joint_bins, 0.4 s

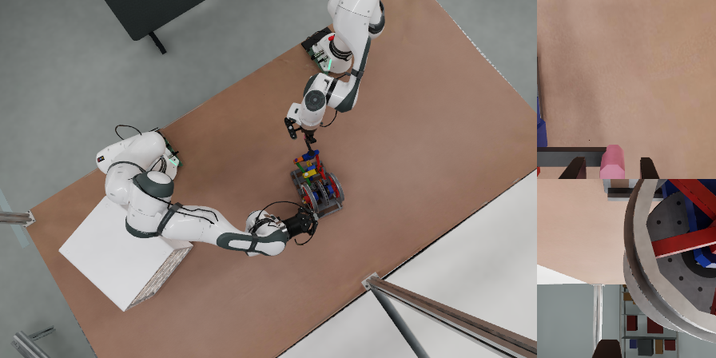R joints -11 43 47 -105 90 149 37, 592 -40 195, 18 94 -31, -98 19 0, 0. L joints -75 0 16 -137 2 137 44, 267 115 170, 1 2 -100, -97 23 0, 37. Camera 547 -258 1466, -16 9 -98, 56 83 -1

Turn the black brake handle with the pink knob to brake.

128 128 128 128 128 128 128 0 128 128 128 128 128 128 128 108
